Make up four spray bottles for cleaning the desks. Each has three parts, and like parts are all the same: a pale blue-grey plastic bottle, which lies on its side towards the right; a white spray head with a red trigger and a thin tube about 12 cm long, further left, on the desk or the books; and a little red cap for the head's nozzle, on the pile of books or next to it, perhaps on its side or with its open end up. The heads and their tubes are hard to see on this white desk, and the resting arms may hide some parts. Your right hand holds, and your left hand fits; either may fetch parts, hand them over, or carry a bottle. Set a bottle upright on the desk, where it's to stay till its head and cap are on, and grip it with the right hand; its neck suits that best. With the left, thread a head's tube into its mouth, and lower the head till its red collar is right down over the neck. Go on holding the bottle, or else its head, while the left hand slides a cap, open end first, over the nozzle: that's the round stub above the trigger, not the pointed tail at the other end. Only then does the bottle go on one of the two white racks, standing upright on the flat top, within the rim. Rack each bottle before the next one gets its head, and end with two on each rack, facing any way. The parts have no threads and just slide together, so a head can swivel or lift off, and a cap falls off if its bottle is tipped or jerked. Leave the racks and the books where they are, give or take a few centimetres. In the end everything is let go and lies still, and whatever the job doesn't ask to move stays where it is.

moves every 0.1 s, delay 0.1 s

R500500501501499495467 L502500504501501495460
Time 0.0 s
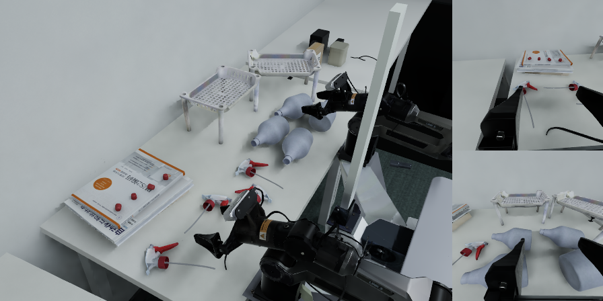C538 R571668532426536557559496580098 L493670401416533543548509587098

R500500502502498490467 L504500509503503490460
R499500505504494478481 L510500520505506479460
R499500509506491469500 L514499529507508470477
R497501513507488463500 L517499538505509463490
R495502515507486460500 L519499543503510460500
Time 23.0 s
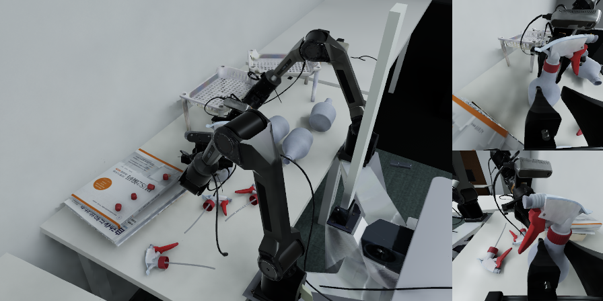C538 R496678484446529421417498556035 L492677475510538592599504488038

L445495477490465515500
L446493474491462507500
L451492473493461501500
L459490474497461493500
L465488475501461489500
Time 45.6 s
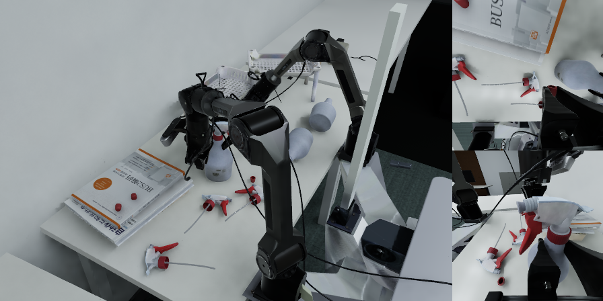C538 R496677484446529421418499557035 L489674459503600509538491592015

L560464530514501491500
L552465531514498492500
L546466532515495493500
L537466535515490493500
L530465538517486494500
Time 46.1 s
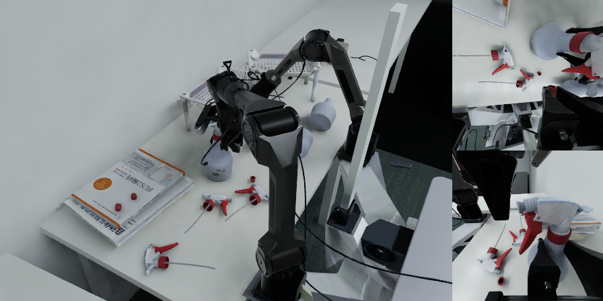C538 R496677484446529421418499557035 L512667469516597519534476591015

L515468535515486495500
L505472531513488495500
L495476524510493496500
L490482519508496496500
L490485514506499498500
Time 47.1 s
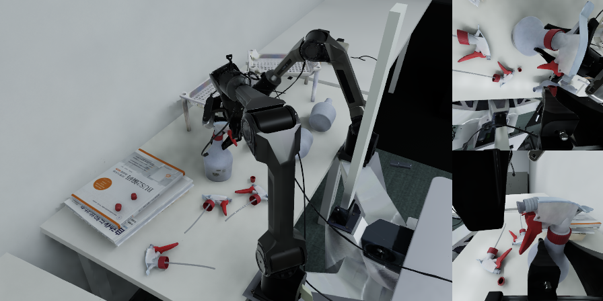C538 R496677484446529421418499557035 L515662480522592531515465592015

L498485506506501501500
L498486505505501501500
L499490503503500501500
L499492501
L500495500
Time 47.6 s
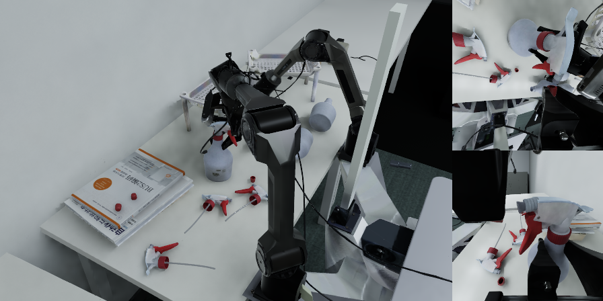C538 R496677484446529421418499557035 L515659481522591535516462591015

L500498500
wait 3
L498500499
L497499499500499499500
L495499500
L493499501
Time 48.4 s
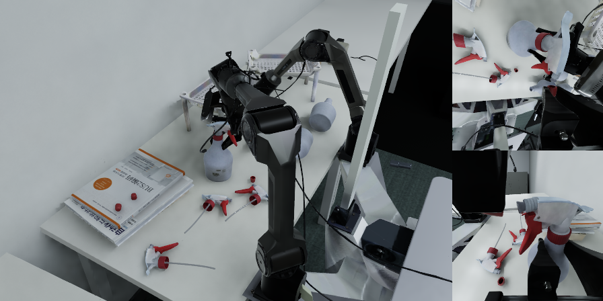C538 R496677484446529421418499557035 L514658481521591535516461591015

L494499502
L494501502
L495503503
L495505503
L495506503
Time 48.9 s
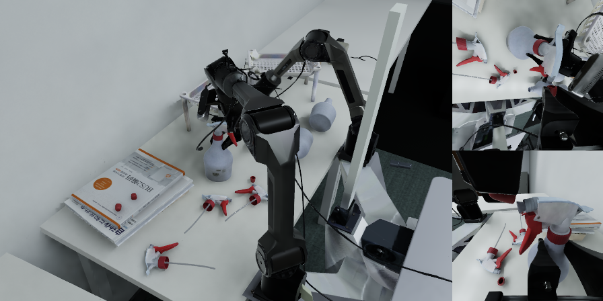C538 R496677484446529421418499557035 L512656482521591537515460591015

L495506502
L496507502499501501500
L497508502500501503500
L497509502501501506500
L496511502502500510500
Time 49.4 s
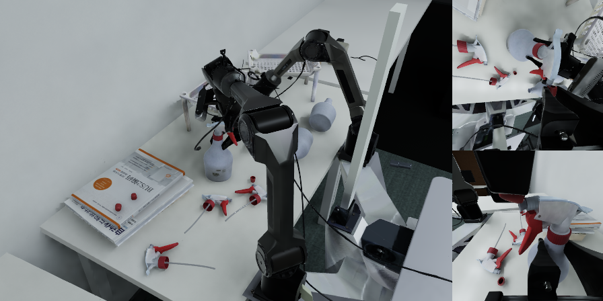C538 R496677484446529421418499557035 L510657482520591537515460591015

L496510502504500514500
L497507503506500517500
L495504503506500518500
L494502503506500518500
L493501504505500517500
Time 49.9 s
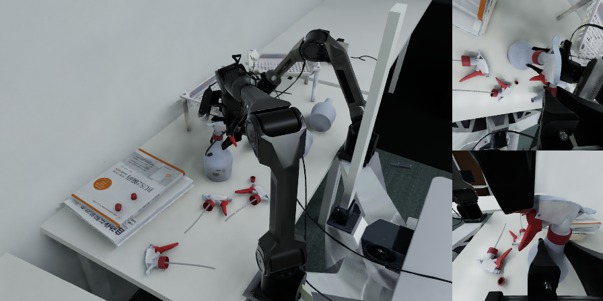C538 R496677484446529421418499557035 L509659482503591541523459588015

L493500504505500515500
L495501504504500510500
L497501503502500505500
L499502502
L500502501
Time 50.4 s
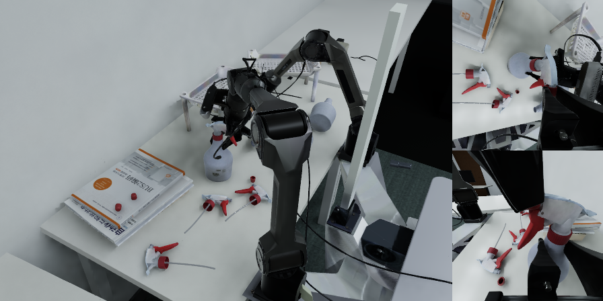C538 R496677484446529421418499557035 L507659483490589545528459587015

L500502502
L500502502
L500502501
hold
hold
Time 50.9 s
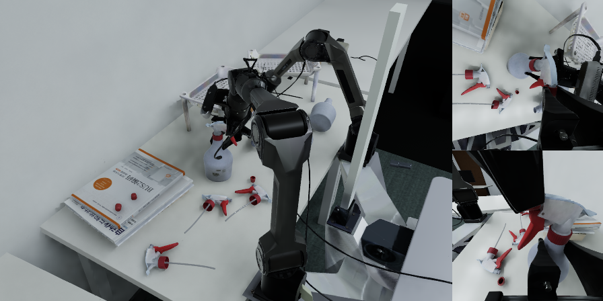C538 R496677484446529421418499557035 L507659483490588546529459586015

hold
hold
L499500500494504498500
L498499499489508495500
L499499500489508495500
L497500499491505496500
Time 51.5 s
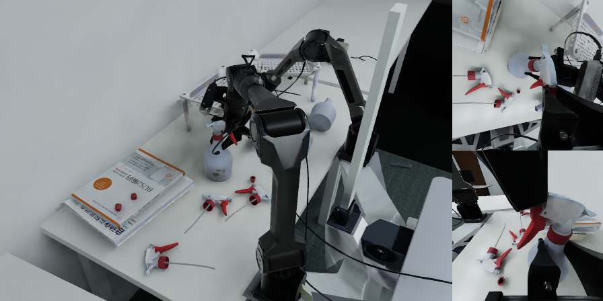C538 R496677484446529421418499557035 L507658484493591541533463587015

L498501499495502497500
L498502499497501498500
L498502499
L498502499
L498502499
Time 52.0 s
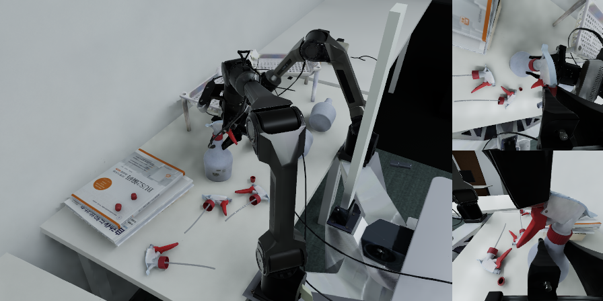C538 R496677484446529421418499557035 L507658484495593537535466588015

L499502500
L499502500
hold
hold
hold
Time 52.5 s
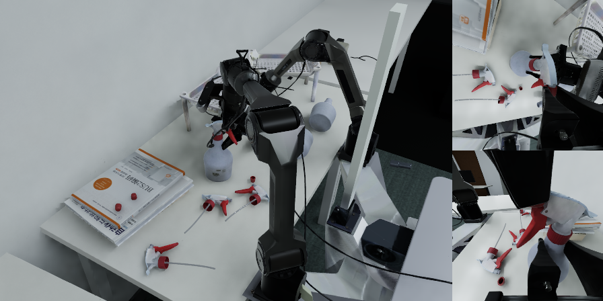C538 R496677484446529421418499557035 L507658483497593536534467588015

hold
L501500499
L503498499
L503499499500500500514
L503499499500500500513
L503499499500500500508
L503498499
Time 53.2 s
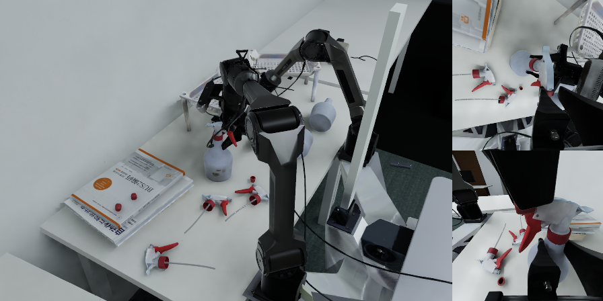C538 R496677484446529421418499557035 L507658483497593536534467588027

L503497499
L503497499
L502494498
L501491497
L502487495
L503482494
L505482494
